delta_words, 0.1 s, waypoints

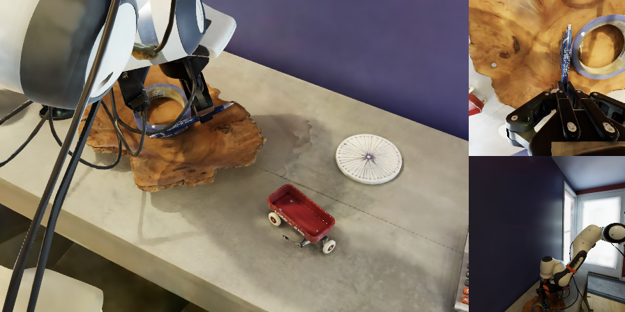R -50 803 825, 20 98 7, -33 0 94, 11. Camera 862, 0 74 67, 100 0 0

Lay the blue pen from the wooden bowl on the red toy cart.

R right 71 up 62 near 79 tipnear 3 ccw 12 tipleft 6 close 11
